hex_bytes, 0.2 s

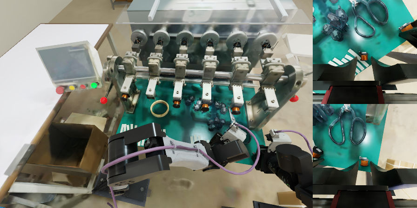R 368 662 147, 4 71 70, 100 0 -5, 38. L 214 660 181, 50 71 49, 69 1 -73, 46. Camera 680, -8 83 56, 100 10 0

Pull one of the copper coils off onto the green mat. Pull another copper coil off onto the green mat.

89A7FB6DC7FA7F28078CA8C17ED6C58048067FD761
